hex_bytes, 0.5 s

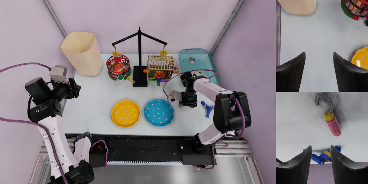R 321 794 375, 9 100 0, 14 -1 99, 32. L -342 564 375, 12 42 90, 99 0 -13, 48. Camera 849, -2 86 51, 100 3 0

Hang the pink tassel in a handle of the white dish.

86C89F7E18017E253A9EE8008008008008008006D9
